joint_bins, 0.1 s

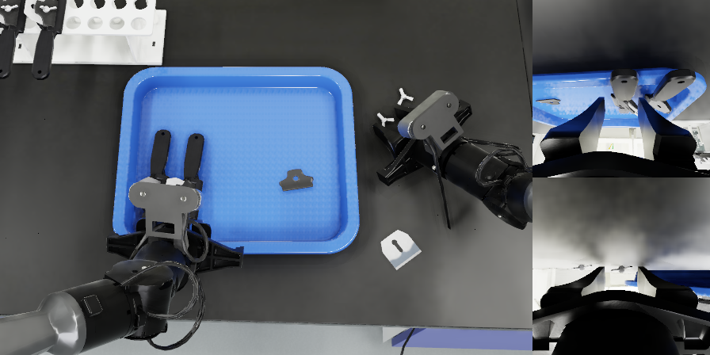R joints 2 113 -37 -51 -44 17, 397 -181 16, 67 55 -50, -65 76 -5, 37. L joints -60 86 -36 50 35 -96, 226 112 51, 63 -8 -78, 10 99 -2, 38. Camera -3 0 846, 35 0 -94, 1 -100 0

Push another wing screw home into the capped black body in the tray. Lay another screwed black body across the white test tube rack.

128 128 128 128 128 128 106 128 129 128 129 127 127 116
